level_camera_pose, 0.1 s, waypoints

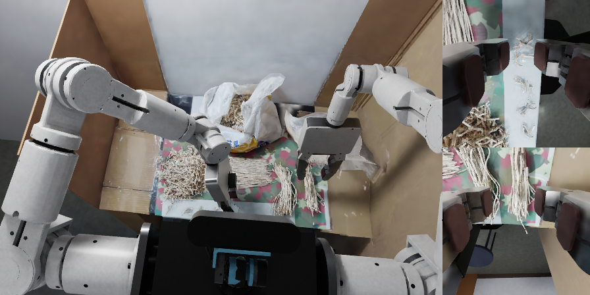R 333 1134 361, 3 97 -23, 100 -4 -6, 70. L 62 1214 282, 25 94 -23, -9 -21 -97, 45. Camera 1266, 2 93 38, 100 -2 0
R583784340503597477600496494070 L515803320525594477491479403045

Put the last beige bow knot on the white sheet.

R583784340502597477600497494070 L507798335514598487491489401053
